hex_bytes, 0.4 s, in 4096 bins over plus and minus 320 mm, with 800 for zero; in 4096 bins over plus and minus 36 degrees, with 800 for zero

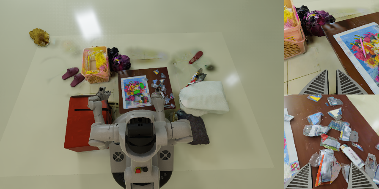R 154 1436 736, 14 82 55, 97 0 -25, 80. L -340 1352 731, 20 72 67, 96 -1 -28, 17. Camera 1484, 0 89 46, 100 0 0

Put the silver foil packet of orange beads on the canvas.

7F97F887288B7677106C9800800800800800800D94
